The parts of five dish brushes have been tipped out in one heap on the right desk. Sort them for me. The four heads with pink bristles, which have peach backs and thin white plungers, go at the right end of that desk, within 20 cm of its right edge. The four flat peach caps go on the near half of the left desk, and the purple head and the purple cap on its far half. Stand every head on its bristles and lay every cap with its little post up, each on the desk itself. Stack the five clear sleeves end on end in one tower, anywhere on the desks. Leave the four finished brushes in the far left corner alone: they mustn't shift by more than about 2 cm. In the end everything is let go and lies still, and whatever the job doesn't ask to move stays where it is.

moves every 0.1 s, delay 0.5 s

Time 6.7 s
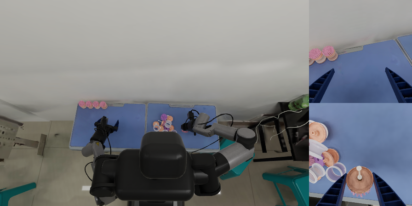C570 R568822313485597517599515499051e621713270 L426797327518556581597501477102e440758211

R531507495517502498490
R532508494516502498490
R533508495517503497490
R535508496518504498490e453533445
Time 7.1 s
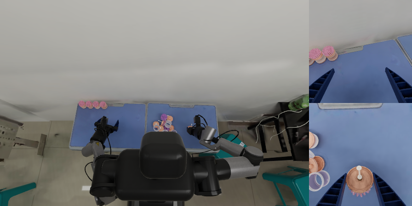C570 R579824315488589544599512504051e626719248 L426797327518556581597501477102e440758211

R536507496518505499490
R536507498518504498490
R529507498518502497490
R526507498517502497490
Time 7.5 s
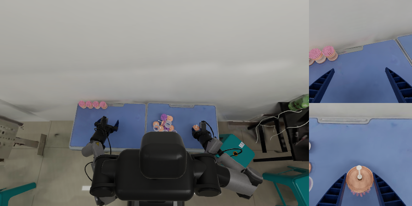C570 R590825316489574566599507509050e620727225 L426797327518556581597501477102e440758211

R515504499510502499490
R511508499503502499490
R509509501502501499490
R509510500502501500490e507503516
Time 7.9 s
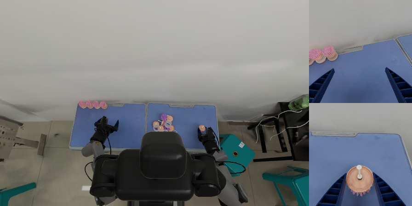C570 R602827316491552585600503508050e605739210 L426797327518556581597501477102e440758211

R507508500e510501516
R503507499500499500490
R501506500
R501507500
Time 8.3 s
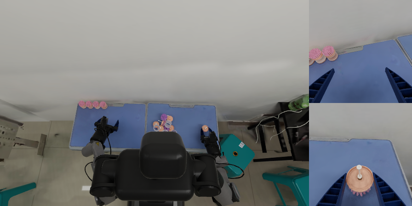C570 R608829316494541591600500507050e599745213 L426797327518556581597501477102e440758211

R500508500
R499508500e504501511
R499505500e506499509
R498503499500498499517
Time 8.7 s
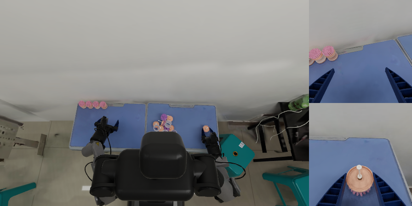C570 R611832316494539592600500506050e601746217 L426797327518556581597501477102e440758211

R500501500500499499517
R501501500500500500514
hold
hold
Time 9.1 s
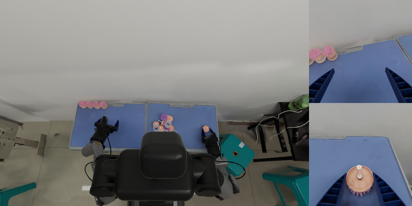C570 R611834317495539592600501506050e601747220 L426797327518556581597501477102e440758211

hold
hold
hold
hold
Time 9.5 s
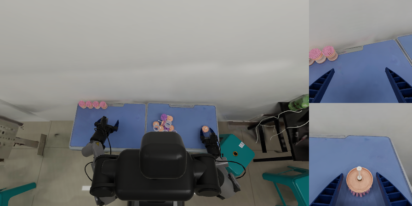C570 R611835317494539592600500507066e602747221 L426797327518556581597501477102e440758211

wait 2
R500486494
R500472489
R492467492500500499507
R481468498500500499507
R474479504495496501500
R474492507490492501500
R471496511489489501500
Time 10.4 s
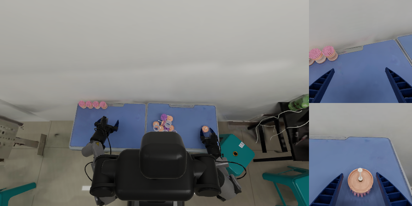C570 R610831315494539592600501507066e603745218 L426797327518556581597501477102e440758211

R465497512489488501500
R473497511492491500500
R473497511493492500500
R468499511491492501500
